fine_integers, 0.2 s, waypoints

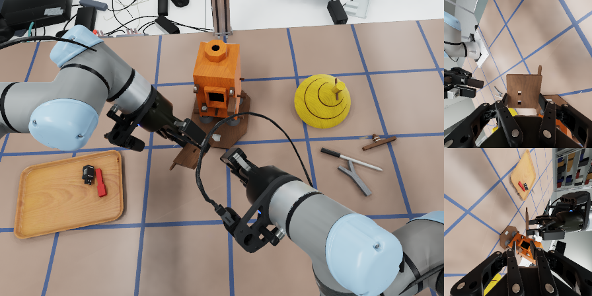R 376 -16 270, 62 46 -64, 42 50 76, 36. L 445 64 217, -19 -53 -83, 44 71 -55, 72. Camera 166 -19 798, 42 4 -91, -3 -100 -5
37635,-1564,27031,9516,23150,10106,3615,44476,6384,21663,-7591,-28537,8996,7191

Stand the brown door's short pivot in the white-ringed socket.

37642,-1528,27056,9615,23181,9945,3587,44457,4067,22245,-6962,-28409,9117,3193
